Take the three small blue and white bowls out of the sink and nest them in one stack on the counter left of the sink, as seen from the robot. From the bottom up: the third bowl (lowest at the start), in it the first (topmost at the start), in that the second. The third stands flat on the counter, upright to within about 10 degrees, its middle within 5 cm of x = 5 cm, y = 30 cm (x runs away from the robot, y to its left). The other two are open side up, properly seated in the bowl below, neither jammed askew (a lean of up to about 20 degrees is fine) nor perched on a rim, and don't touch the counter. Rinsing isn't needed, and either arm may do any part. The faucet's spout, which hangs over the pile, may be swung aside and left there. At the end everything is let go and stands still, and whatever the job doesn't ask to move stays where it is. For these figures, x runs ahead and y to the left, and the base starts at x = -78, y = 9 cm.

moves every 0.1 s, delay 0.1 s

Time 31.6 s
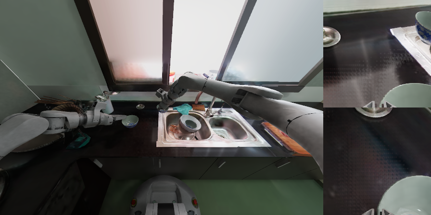C539 R492630404465582544563486577004e579558313 L433619368548558566587481454004e380556230 E500539

R487501506 L492502497
R487502508501499500497 L491501498
R486502508 L491502497
R485501507501499499497 L491502497
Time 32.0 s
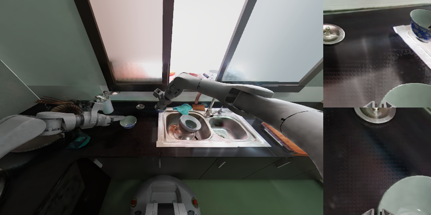C539 R487632406465583544562485577004e573557314 L430620367548558566587481454004e380556229 E500539

R485501507 L491502497
R487500506 L492501498
R488501506 L492501498
R487502507501500499497 L491501498
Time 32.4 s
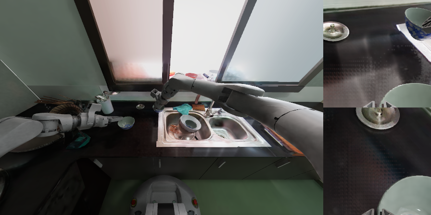C539 R483634408466583545561484577004e567557314 L427620366548558566587481454004e380555228 E500539

R485502507 L491502498
R484501507 L491502497500499499497
R486501507 L491501497e502504496
R488501506 L493502498
